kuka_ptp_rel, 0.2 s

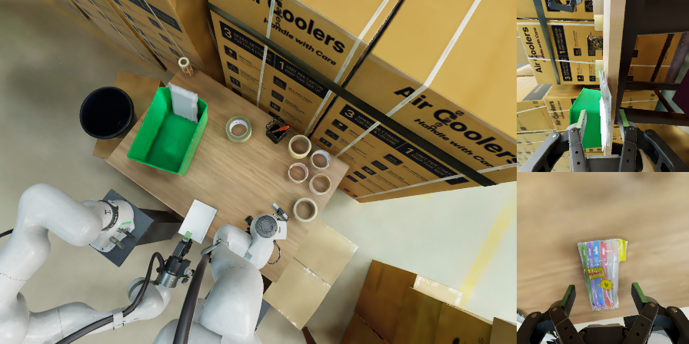R joints 1 -2 12 -169 7 161 19, 292 -238 28, -11 1 -99, -19 -98 1, 86. L joints 2 -78 -136 -135 5 120 -48, 120 -2 9, 99 16 1, 1 -1 -100, 50. Camera 329 -215 1201, 15 10 -98, 57 -82 0

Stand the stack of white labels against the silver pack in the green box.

R: PTP_REL {A1 -0.10, A2 1.00, A3 0.05, A4 0.10, A5 -0.36, A6 1.00, A7 0.24}
R: GRIP(85.6)
L: PTP_REL {A1 0.18, A2 -0.13, A3 0.11, A4 -0.06, A5 -0.08, A6 0.10, A7 0.03}
L: GRIP(49.7)
